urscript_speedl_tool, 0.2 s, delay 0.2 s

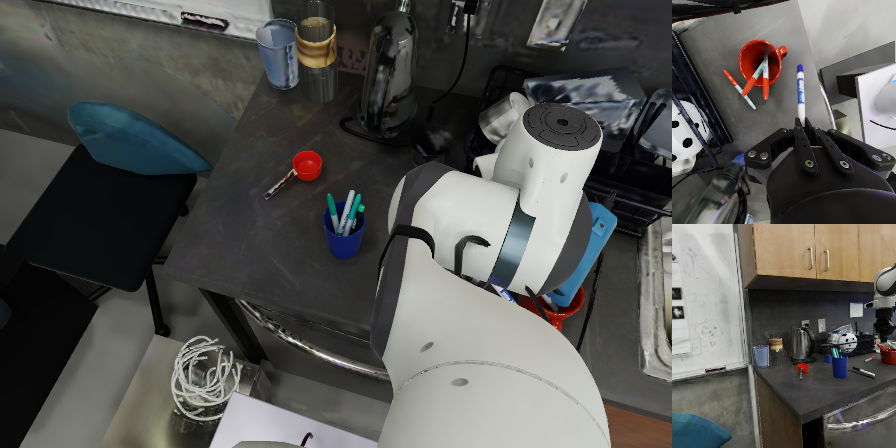R 218 677 305, 5 100 1, -64 4 -77, 11. Camera 836, -2 86 50, 100 2 0

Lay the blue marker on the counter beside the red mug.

speedl(in_tool([-0.070, 0.015, 0.074, -0.09, 0.48, 0.08]), a=5)
rq_move(255)
